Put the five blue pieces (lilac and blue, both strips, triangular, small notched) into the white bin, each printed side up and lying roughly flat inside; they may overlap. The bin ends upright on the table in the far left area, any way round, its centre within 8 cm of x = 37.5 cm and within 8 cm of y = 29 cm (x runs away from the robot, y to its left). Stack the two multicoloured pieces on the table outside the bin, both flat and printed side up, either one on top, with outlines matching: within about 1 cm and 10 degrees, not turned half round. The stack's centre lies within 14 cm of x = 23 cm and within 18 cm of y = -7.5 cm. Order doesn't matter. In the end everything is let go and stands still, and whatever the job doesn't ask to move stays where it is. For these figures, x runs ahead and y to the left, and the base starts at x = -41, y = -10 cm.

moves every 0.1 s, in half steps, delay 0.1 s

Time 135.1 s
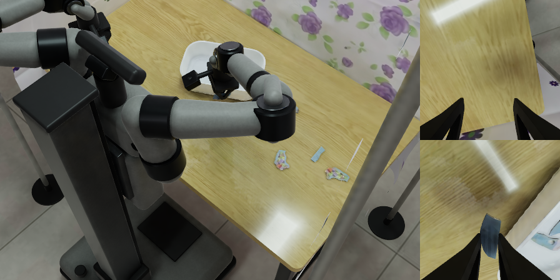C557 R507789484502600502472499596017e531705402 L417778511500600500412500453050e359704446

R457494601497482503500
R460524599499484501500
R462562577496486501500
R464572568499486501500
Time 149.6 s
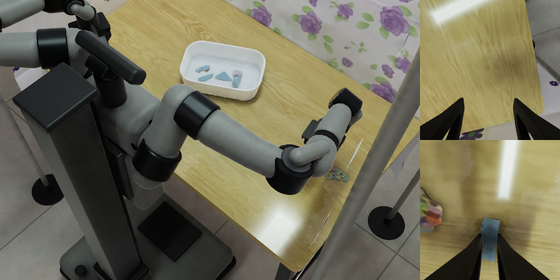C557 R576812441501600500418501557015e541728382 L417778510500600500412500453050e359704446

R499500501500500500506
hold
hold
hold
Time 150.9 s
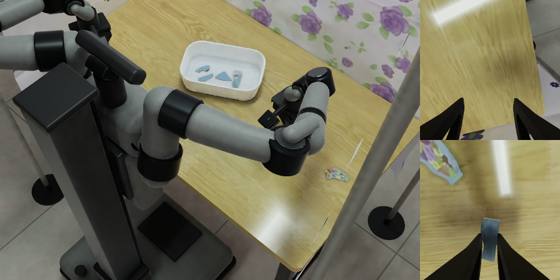C557 R553800462500600500440499580015e537717387 L418778510500600500412500453050e358707446

R432454567500548497500 Le490522504
R435456565500548497500 Le489522502
R432458565500550497500
R427466569500550497500
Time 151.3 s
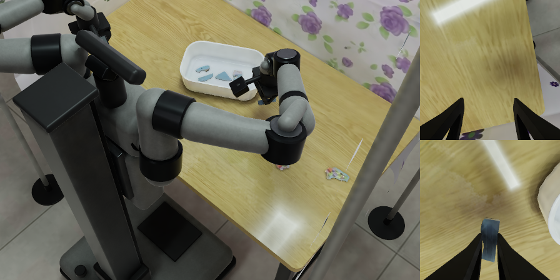C557 R537791479500600500479500598015e536713393 L418778511500600500412500453050e357710446

R422474571500548497500
R416496577501546499500
R410514579500544500500
R417542572500538500500 Le494516503
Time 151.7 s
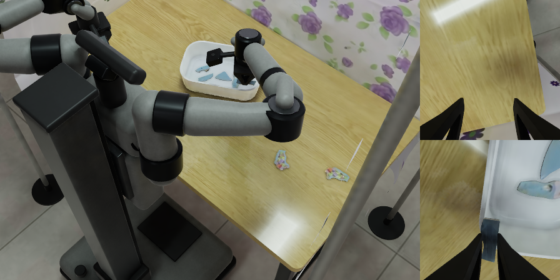C557 R521790493501600500516500599015e536715408 L418778511500600501412500453050e356710446

R429564565503532500500 Le493516501
R452570546503520500500
R464564535501508501500
R485546525
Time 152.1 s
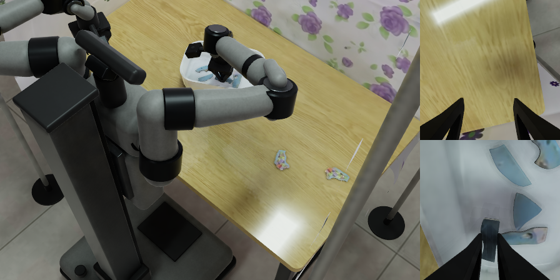C557 R508804503500600499531501595015e536723425 L418778511500600500412500453050e356712446

R501536516
R507518507503500497514
R514504506503502497514
R511494506503502497510
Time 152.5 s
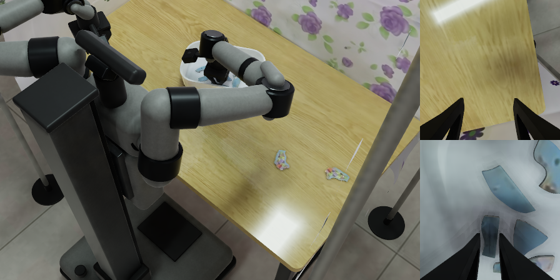C557 R506809504500600499531501595027e535728429 L418778511500600500412500453050e356712446

R512492508
R511492509
R512494508
R510494505
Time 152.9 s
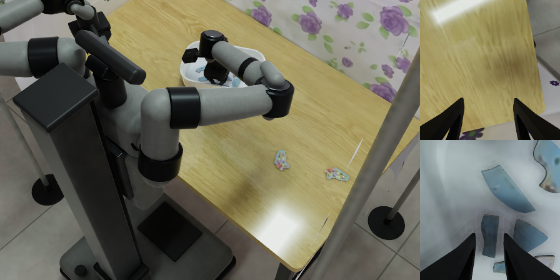C557 R507809504500600499531501595028e535727428 L418778511500600500412500453050e356712446

R510466499
R513438496
R525408480
R534398463499502501500 Le496512501
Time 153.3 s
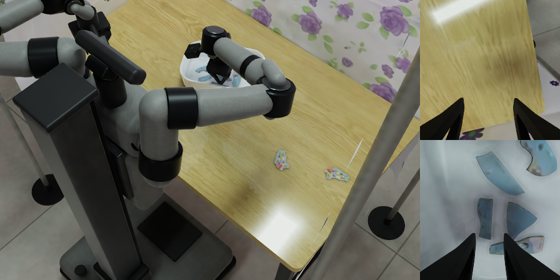C557 R510800504501600501531499595028e536722423 L418778511500600500412500453050e355712446

R564422434499506501522 Le494512503
R586450419500508500522 L501496501
R594482401496510501512
R597494399496512501500
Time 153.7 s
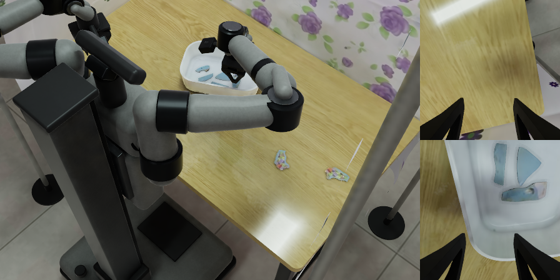C557 R525788491501600502535498594049e536713405 L417779510500600499412500453050e355713447

R594500398496512501500 L527498506501506499500
R594500398497512500500 L553500508501512499500
R594504398497512500500 L583504511502526496500
R593508400499512501500 L600506512500534492500
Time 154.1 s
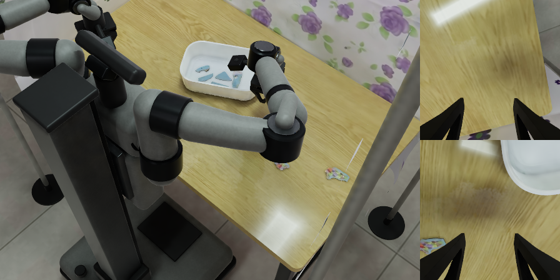C557 R543788472502600501541498591049e533710386 L426779512500600501408501461050e357710456

R593518403499512501500 L610508514502542490500
R598524400499514501500 L613508514502546490500
R594526401499512501500 L613508511501548489500
R593526403499510501500 L611508513498548489500
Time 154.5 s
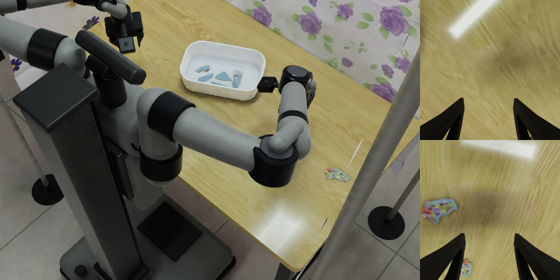C557 R562792453501600500547499588049e529709374 L447780516508600502401508489050e366705477

R594524404497510500500 L613512511498548491500
R594520407499510499500 L617514510498546491500
R585520415500506500500 L606524507498536491500
R576520420 L592532506497524494500e583508568
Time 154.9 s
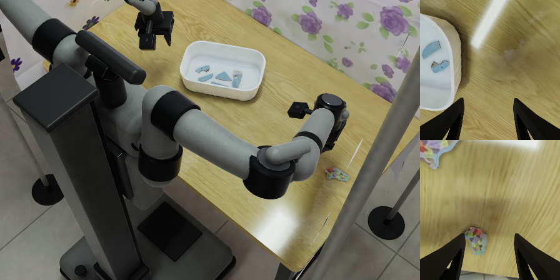C557 R581796435501600500552500585049e528710370 L470783520515599498403515519050e380704496

R558516439 L558542499499514499500e560508545
R545512454 L534542496500506500500
R522506477 L512528495
R507500493 L499514496
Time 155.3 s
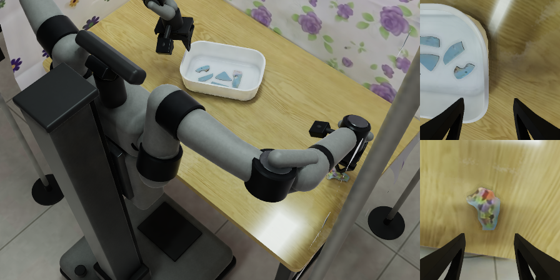C557 R591799425501600499553501585049e528712369 L478790520516599496404516524050e390706504

R498498504
R498496504
R498496504
R498498504
hold
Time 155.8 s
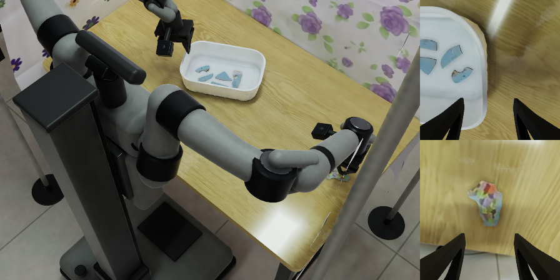C557 R591799425501600499553500585049e528712369 L478790520516599496404516524050e390706505

hold
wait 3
L506526497
L510554496
L508560490
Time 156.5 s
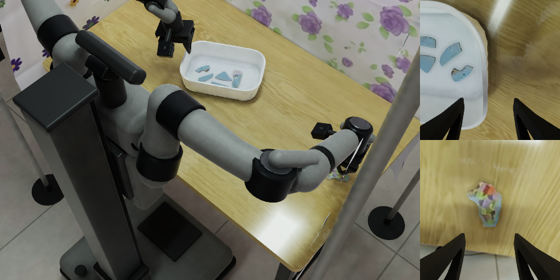C557 R590799425501600499553500585049e529712369 L479795520516599497404517524050e391707506

L506552489
L506526495500498500495
L503508497500498500495
L500500497497500500492
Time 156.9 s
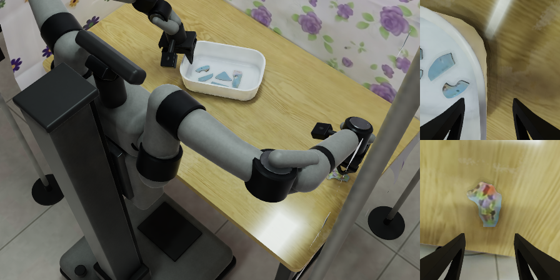C557 R590799425501600499553500585049e529712369 L480801519516599497404516523045e394710508

L500498497497502500492
L500498497499502499492
L499498496500500500492
L500498497500500500492
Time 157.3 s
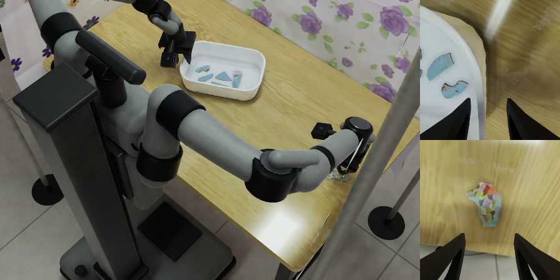C557 R590799425501600499553500585049e529712369 L480801519516599497404516523033e394710508

L502498496500502500492
L500498497500500500492
L499498499500500500492
L499498499500500500492
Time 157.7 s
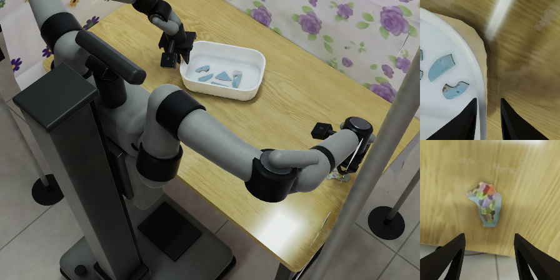C557 R590799425501600499553500585049e529712369 L480801519516599496404517523020e394710508

L499498501500500500492
L500498500500500500492
L499498501500500500494
L500498500500500500495
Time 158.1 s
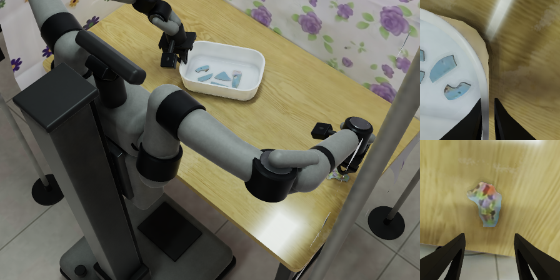C557 R590799425501600499553500585049e529712369 L480801519516599496404517523008e394710508

L499498501500500500495
L500498500500500500495
L500498500500500500496
hold
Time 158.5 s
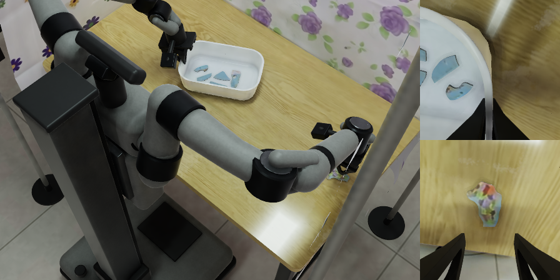C557 R590799425501600499553500585049e529712369 L480801519516599496404517523005e394710508

L500498500500500500506
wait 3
L499488501
L500476503
L492468512
L492458524
L485464549501496499500
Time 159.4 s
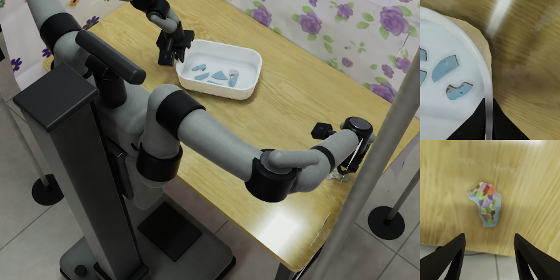C557 R590799425501600499553500585049e529712369 L478799519515599495404516524005e393709507

L476476565501492499500
L465488575501488499500
L464492576499486499500
L462492583499482499500
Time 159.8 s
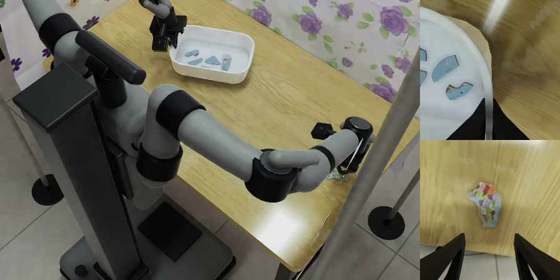C557 R590799425501600499553500585049e529712369 L471796534514599497403515518005e390709506

L463492582500480497500
L465492580500480497500
L466492579499482496500
L468490578499484496500
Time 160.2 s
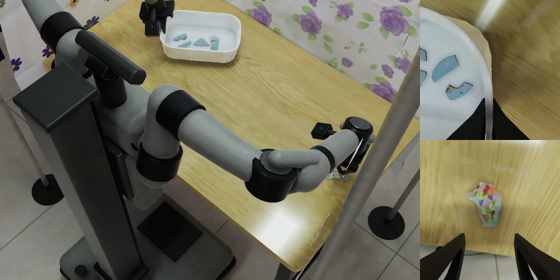C557 R590799425501600499553500585049e529712369 L463796548514599499401514507005e389710507

L471492575499486496500
L477496564499492496500
L483500556500496497500
L492510539
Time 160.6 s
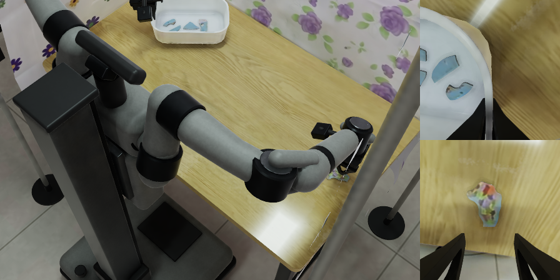C557 R590799425501600499553500585049e529712369 L454796563513599499401513499005e391712509

L494514538
L500500500500500500500 B500500500
L500500500500500500500
L502486511
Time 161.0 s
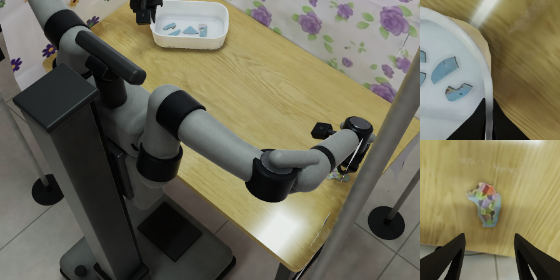C557 R590799425501600499552500585049e529712369 L454799561512599498401512503005e392714510

L503488506
L506490500
L506492500
L506492500
